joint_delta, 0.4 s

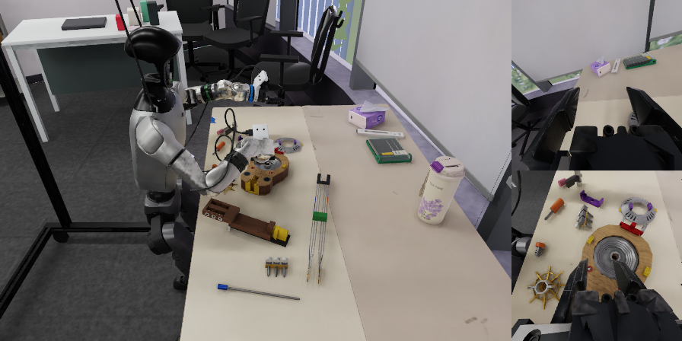R joints -56 -26 37 -1 7 46 68, 281 47 82, -7 73 -68, 100 8 -2, 36. L joints -11 58 10 -11 -43 29 12, 373 334 177, 97 20 -14, 16 -94 -29, 69. Camera 257 -963 768, 1 81 -59, 100 -2 0

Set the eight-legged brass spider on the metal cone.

R599427479234519641473501 L500500500500500500500499
